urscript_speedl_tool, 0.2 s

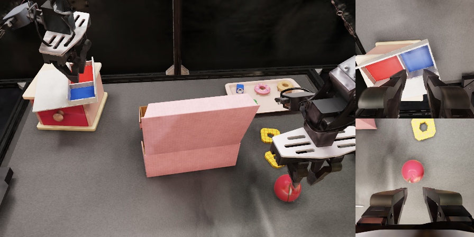R 229 449 309, 1 100 0, 99 -1 16, 25. L -218 360 522, -15 99 9, -12 7 -99, 25. Camera 530, 0 69 73, 100 0 0

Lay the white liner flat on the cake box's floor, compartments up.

speedl(in_tool([-0.001, 0.003, 0.002, -0.01, 0.00, -0.03]), a=5) # right
rq_move(150) # right
speedl(in_tool([-0.031, -0.026, 0.011, -0.21, 0.23, -0.64]), a=5) # left
rq_move(148) # left
